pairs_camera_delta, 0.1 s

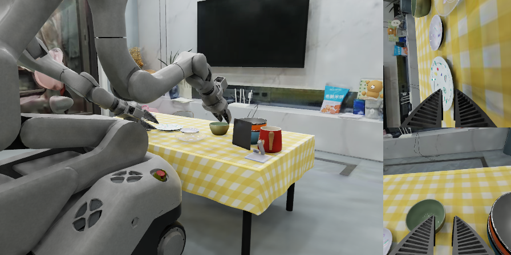R 147 -34 1336, 36 47 80, 81 27 -52, 32. L -179 -12 1453, 63 36 69, -37 92 -14, 21. Camera 338, 0 -98 -22

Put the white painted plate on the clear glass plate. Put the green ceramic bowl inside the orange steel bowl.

R: position x=+3 y=+5 z=+8 rotation rx=-0.1 ry=+0.0 rz=+0.0 grip=-1 | L: position x=+2 y=+4 z=+5 rotation rx=+0.1 ry=-0.1 rz=+0.0 grip=+1
